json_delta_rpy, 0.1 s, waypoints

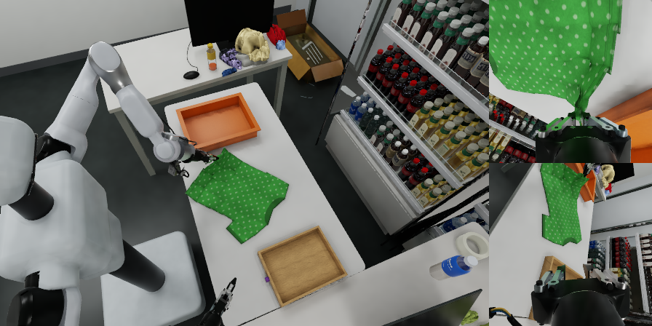R 413 -265 220, 61 62 -50, 47 23 85, 33. L 503 272 126, 67 20 -72, -54 80 -27, 11. Camera 403 -415 1131, 17 52 -84, 95 -32 0

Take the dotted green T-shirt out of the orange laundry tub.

{"right": {"position": {"x": -0.1, "y": 0.5, "z": 0.1}, "rotation": {"roll": 0.1, "pitch": 0.2, "yaw": 0.0}, "grip": 0.36}, "left": {"position": {"x": -16.2, "y": 35.6, "z": -70.2}, "rotation": {"roll": -1.5, "pitch": 9.1, "yaw": 7.0}, "grip": 0.00}}
